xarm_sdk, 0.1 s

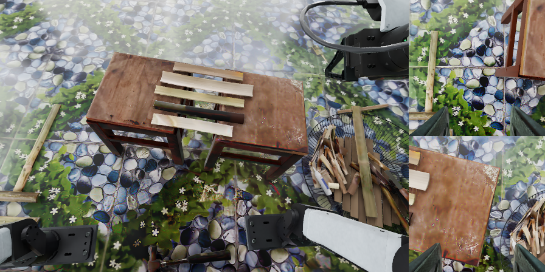R 272 -338 435, 42 1 -91, 4 -100 0, 59. L 271 316 432, 43 -7 -90, -8 -100 4, 50. Camera 29 -47 714, 39 -8 -92, -6 -100 6
right.set_servo_cartesian([272.2, -337.6, 435.0, 179.9, -25.1, 2.1])
right.set_gripper_position(510)
left.set_servo_cartesian([271.0, 316.3, 431.8, 177.5, -25.6, -3.3])
left.set_gripper_position(430)

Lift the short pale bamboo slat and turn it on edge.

right.set_servo_cartesian([269.4, -322.8, 437.4, 179.0, -28.5, 12.0])
right.set_gripper_position(503)
left.set_servo_cartesian([275.9, 282.6, 428.4, 176.4, -30.1, -12.2])
left.set_gripper_position(337)
